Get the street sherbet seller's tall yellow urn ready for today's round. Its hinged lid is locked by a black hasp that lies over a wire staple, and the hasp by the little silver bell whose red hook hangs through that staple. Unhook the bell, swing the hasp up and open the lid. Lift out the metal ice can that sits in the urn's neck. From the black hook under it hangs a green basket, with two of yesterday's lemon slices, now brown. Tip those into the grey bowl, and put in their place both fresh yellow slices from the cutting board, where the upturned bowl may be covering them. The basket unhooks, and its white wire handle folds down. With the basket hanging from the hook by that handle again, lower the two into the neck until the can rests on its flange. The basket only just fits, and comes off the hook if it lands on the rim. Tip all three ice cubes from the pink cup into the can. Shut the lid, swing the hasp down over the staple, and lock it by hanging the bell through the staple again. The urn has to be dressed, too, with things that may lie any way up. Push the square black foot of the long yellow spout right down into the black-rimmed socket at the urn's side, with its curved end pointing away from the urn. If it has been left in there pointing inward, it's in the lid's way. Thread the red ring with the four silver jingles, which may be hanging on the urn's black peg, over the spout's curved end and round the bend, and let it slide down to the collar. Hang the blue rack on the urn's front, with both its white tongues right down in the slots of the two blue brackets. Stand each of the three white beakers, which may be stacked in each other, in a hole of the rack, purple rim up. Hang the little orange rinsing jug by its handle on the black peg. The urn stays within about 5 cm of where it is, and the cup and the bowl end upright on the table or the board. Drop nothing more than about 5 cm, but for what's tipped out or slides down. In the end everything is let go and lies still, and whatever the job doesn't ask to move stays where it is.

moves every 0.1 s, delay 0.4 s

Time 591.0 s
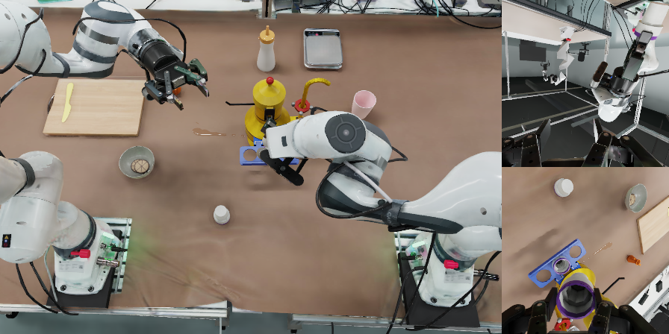C564 R515714375472586542422454541050e629623288 L470669374560493420580509559060e374618342

R507520524486500490490
R505514523489501491490
R505517526488501491490
R505519526488501491490
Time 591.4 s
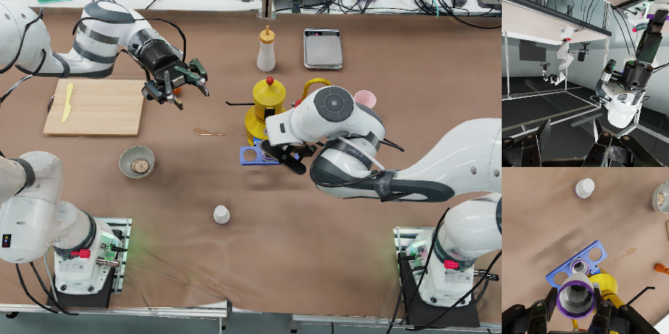C564 R520723378481594527417470548050e627619300 L470669374560492420580509559060e374618342

R504516524489501492490
R501516523491501494490
R497514521494501496490
R496511519497501497490
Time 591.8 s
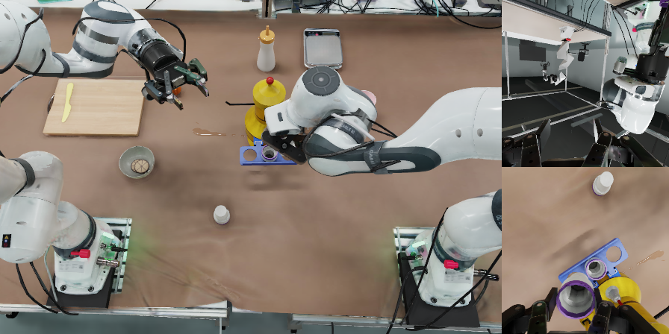C564 R525732381491599513415486551050e624618313 L470669374560492420580509560060e374618342

R495506516499501498490
R495503515
R494500514502502499490
R494499515503503500490
